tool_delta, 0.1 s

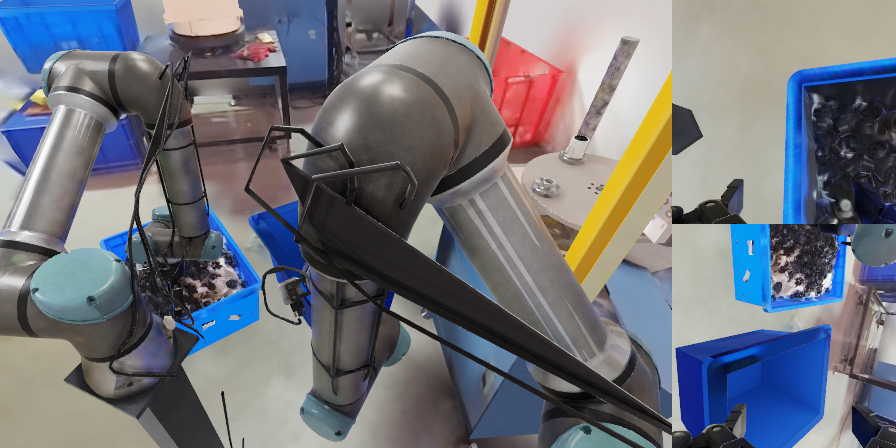R -56 658 597, -21 64 74, -35 -76 55, 87. L -494 960 706, -9 95 -31, -55 21 81, 88. Camera 1236, 0 66 75, 100 0 0

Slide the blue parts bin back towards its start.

R500500500500500500501 L499501506500500500485
